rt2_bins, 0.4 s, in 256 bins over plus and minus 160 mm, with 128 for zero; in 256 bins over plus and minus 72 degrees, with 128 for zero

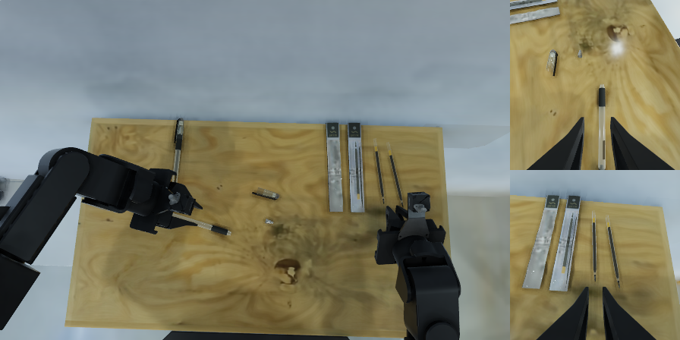R 466 -227 54, 71 5 -70, 8 -100 2, 14. L 452 122 69, -18 -67 -72, -97 25 1, 26. Camera 364 10 816, 22 1 -98, 2 -100 0

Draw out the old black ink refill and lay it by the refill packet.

0 128 128 130 128 127 128 216 129 129 129 128 128 128 183
